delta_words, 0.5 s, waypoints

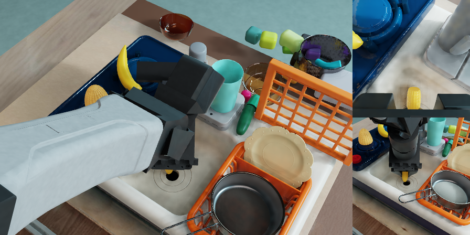R -12 562 319, 0 83 56, 100 2 -2, 15. Camera 552, 0 81 59, 100 0 0

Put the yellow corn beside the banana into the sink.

R away 3 tipaway 1 ccw 1 open 15
